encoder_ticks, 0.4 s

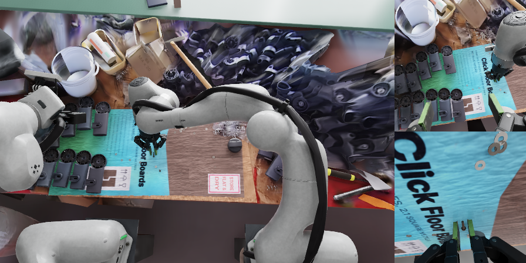R joints 1 71 61 -89 -39 106 64, 353 172 19, -47 -5 -88, 10 -100 1, 17. L joints 5 -63 6 -161 1 126 11, 345 363 400, 46 0 -89, -2 -100 -1, 87. Camera 33 -35 1141, 35 2 -94, 4 -100 -1
2059,2850,2739,1037,1600,3259,2781,17,2101,1333,2116,217,2062,3476,2169,87

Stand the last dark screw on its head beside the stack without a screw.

2061,2852,2737,1038,1598,3262,2780,17,2101,1333,2116,217,2062,3476,2169,87
